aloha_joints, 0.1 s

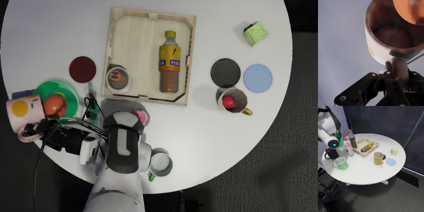R joints 0 37 8 -127 107 102 139, 514 319 175, 22 97 -6, -55 8 -83, 19. Camera 539 -33 1078, 5 -1 -100, 2 -100 1
[0.007, 0.651, 0.145, -2.212, 1.871, 1.779, 2.433, 0.22]

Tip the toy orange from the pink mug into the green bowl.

[0.001, 0.682, 0.157, -2.188, 1.903, 1.760, 2.430, 0.00]
